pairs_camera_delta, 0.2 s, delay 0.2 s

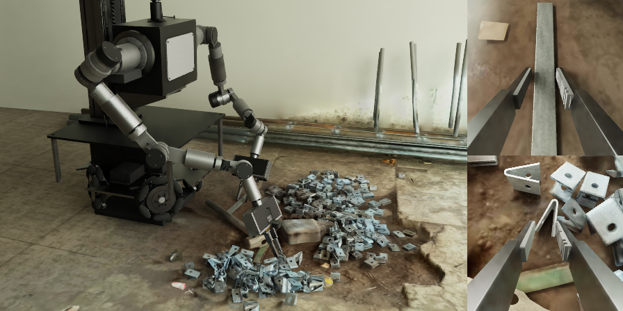R 148 323 1745, 39 92 9, -52 30 -80, 24. L 35 174 2132, -27 92 -28, -90 -14 41, 30. Camera 910, 0 -94 -34

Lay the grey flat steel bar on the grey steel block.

R: position x=-1 y=-7 z=-3 rotation rx=+0.0 ry=-0.1 rz=+0.0 grip=-24 | L: position x=+0 y=-7 z=-3 grip=-30
